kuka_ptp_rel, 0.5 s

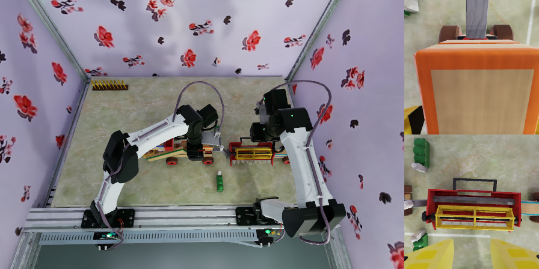R joints 6 72 80 -79 0 2, 247 -280 230, 32 2 -95, 7 -100 0, 31. L joints -52 124 111 -71 4 38, 265 -50 95, 1 -12 -99, -100 0 -1, 82. Camera -121 -44 912, 48 -3 -88, -2 -100 2

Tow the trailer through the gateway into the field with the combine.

R: GRIP(31.2)
L: GRIP(81.7)
